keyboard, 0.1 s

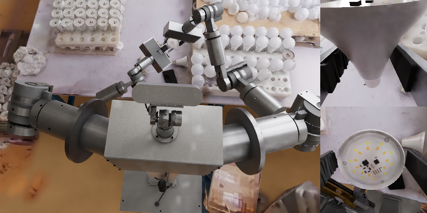R 64 1112 775, -31 92 23, 95 32 -2, 78. L 51 1153 784, 60 34 72, 60 41 -69, 42. Camera 1370, 0 94 35, 100 0 0

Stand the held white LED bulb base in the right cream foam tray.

R> x5 L> x42
